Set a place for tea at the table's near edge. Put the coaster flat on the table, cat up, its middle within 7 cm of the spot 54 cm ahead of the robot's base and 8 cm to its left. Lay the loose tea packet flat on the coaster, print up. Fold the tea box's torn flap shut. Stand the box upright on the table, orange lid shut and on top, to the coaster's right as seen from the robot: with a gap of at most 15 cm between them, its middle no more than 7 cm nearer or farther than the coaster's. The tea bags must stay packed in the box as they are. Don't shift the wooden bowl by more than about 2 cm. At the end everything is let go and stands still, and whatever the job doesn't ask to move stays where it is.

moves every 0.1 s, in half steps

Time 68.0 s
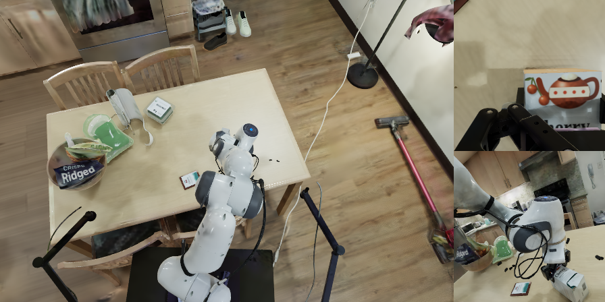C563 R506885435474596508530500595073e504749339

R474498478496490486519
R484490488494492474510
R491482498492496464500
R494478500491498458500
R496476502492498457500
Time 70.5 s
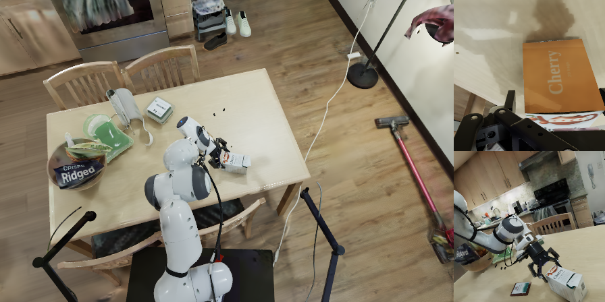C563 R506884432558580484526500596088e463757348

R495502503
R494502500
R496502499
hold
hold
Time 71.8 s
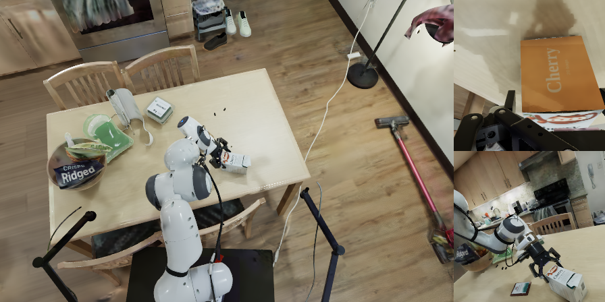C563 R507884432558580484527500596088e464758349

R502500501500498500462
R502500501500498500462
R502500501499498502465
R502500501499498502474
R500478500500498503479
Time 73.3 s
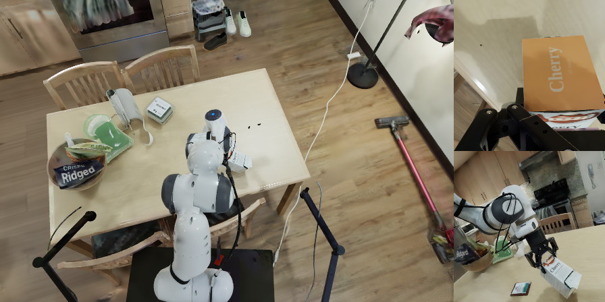C563 R506868429515599495526501597070e483737335

R474464459518502555490
R476468461518502555490
R477472462518502553490
R479476463518502553490
R480480467518502553490
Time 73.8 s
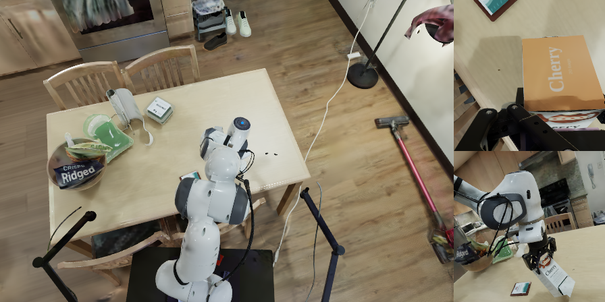C563 R503864424479598504525501597070e494732328

R480484467518502553490
R482486466517502551490
R480490465515502553490
R478494468514502554490
R478500470514502554490
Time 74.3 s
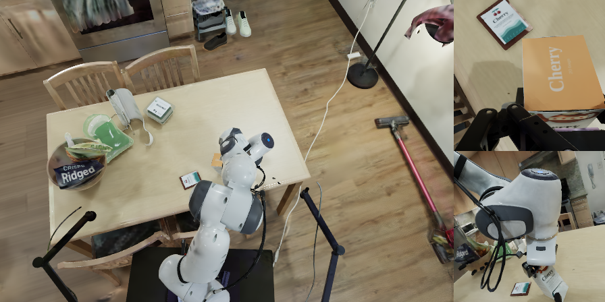C563 R502863419450585514525499597070e504732323

R480508475514502554490
R479516479514502554490
R480520483514504554490
R484524494510504540490
R488524505508504528490
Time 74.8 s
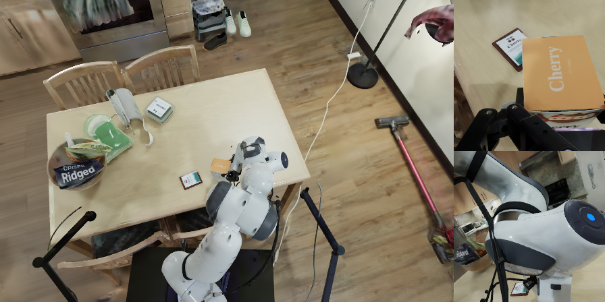C563 R500867413428567519525499597070e515738323

R490520512503504518490
R485514514502502513490
R488510514501504511490
R492510509501504511490
R493510508501504511490
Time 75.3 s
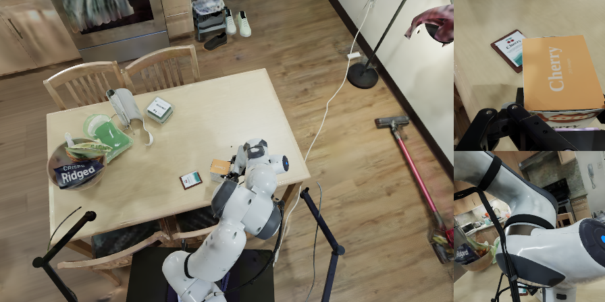C563 R499871414425563520525499597070e518742325

R495506506501504508490
R495502506501504508490
R495498506501504508490
R495496506499504507490
R496494505499506507490
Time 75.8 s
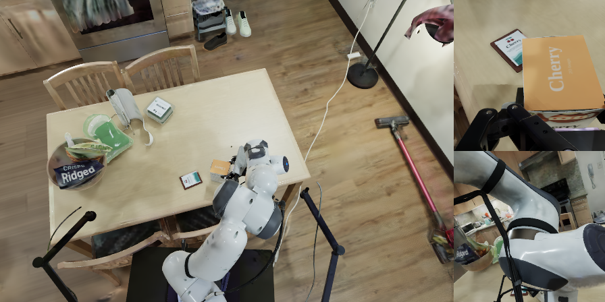C563 R499872414424562520524499597070e519743325

R496494505499506507490
R497496503500504506490
hold
hold
hold
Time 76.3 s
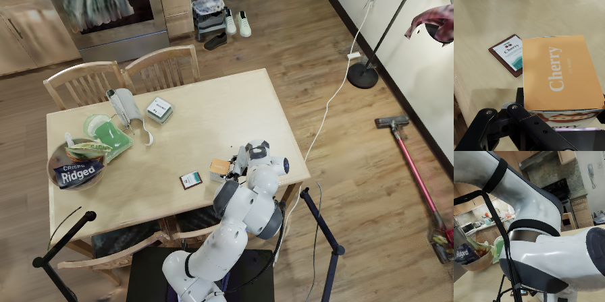C563 R498871415423560522527499596070e519743325

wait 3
R500506500
R500512500
R500514500
R500516500
R503514500
R503512500
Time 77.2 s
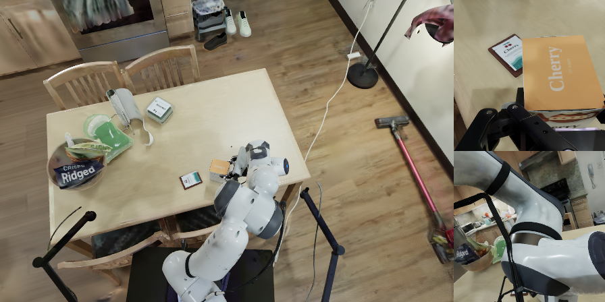C563 R498872415422559522526499596069e520744326

R503510500
R501510498
R503510497498500499519
R503510497498500499519
R508490497498500499519
R511468496498500499512
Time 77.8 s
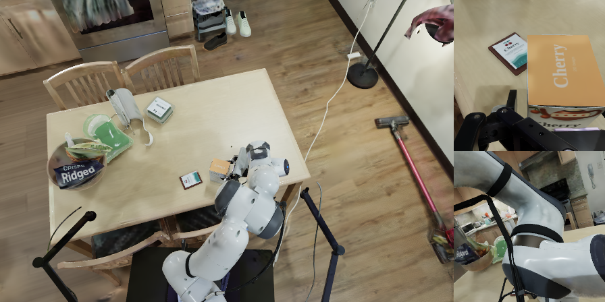C563 R499873415423559522527500596086e520744325

R520428496
R523396491
R526386485
R524390481
R514422478494500495500
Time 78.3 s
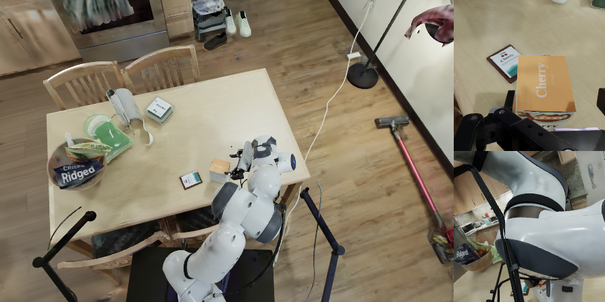C563 R503859417422558524527497596088e518739322

R502454476493498496500
R495478472493498496500
R492490472491498498500
R494492474491498498500
R495490475493498496500
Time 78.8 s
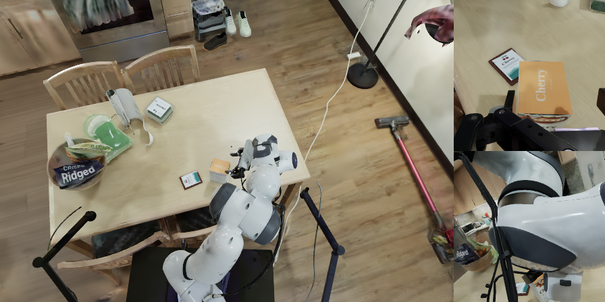C563 R503856416422558523527498596088e516737320

R497488479493500496500
R497488485
R498490490
R500494494
hold
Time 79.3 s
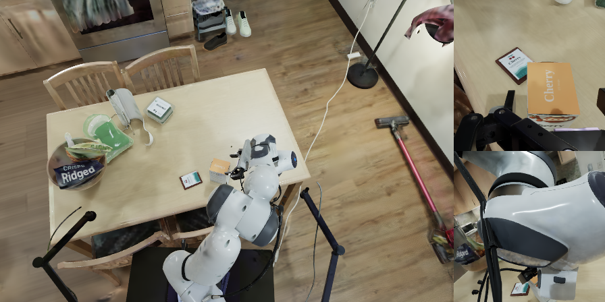C563 R503854413423561521527500596088e515734318

hold
R500504503
R499504504
R500504506
R500504506
R500504506
R500504506
R500504506
R500504506
R500504506
R500502506
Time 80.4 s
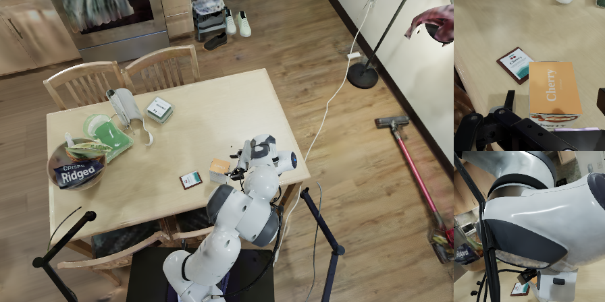C563 R503854413423560521527501596088e515734318

R502502507
R502500507
R502500504
hold
hold
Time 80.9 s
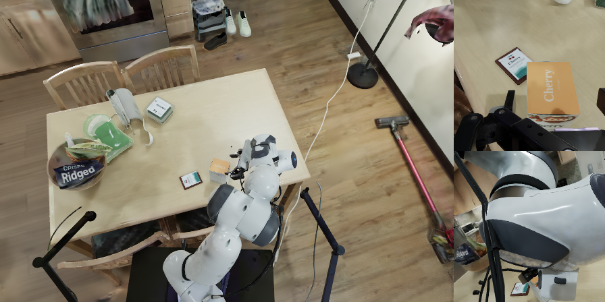C563 R503854414423560521527500596088e515735319

hold
hold
hold
hold
hold
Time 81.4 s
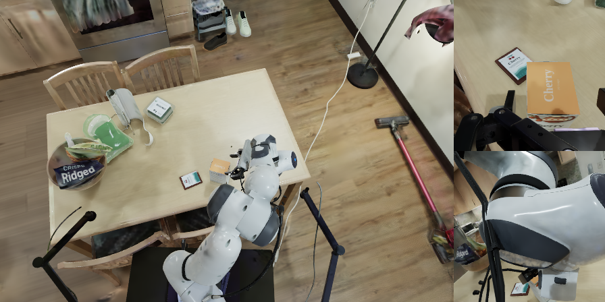C563 R503854414423560521527500596088e515735319

hold
hold
hold
hold
hold
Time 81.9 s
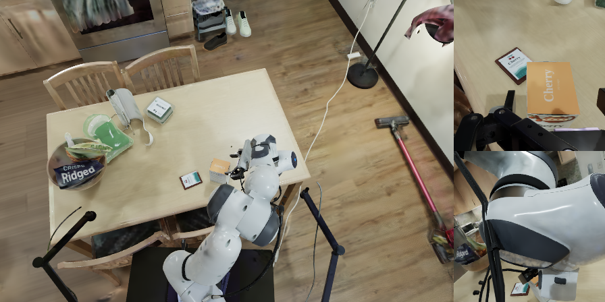C563 R503854414423560521527500596088e515735319

done
